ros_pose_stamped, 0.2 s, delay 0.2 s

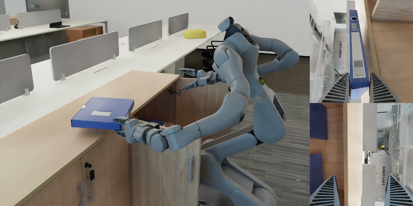R 335 -252 488, 99 -1 -16, 16 0 99, 118. L 408 489 459, 87 -46 -14, -12 7 -99, 47. Camera -249 1665 1056, 35 -87 -34, -93 -37 0
right_pose: {position: {x: 0.3348, y: -0.2524, z: 0.4879}, orientation: {x: 0.539, y: 0.539, z: 0.455, w: 0.460}}
right_gripper: {position: 0.1182}
left_pose: {position: {x: 0.4083, y: 0.4891, z: 0.4593}, orientation: {x: -0.388, y: 0.648, z: -0.561, w: 0.338}}
left_gripper: {position: 0.0469}

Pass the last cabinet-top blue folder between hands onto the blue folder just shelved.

right_pose: {position: {x: 0.3348, y: -0.2526, z: 0.4879}, orientation: {x: 0.539, y: 0.539, z: 0.456, w: 0.460}}
right_gripper: {position: 0.1188}
left_pose: {position: {x: 0.4034, y: 0.4007, z: 0.4791}, orientation: {x: -0.375, y: 0.659, z: -0.565, w: 0.326}}
left_gripper: {position: 0.0040}
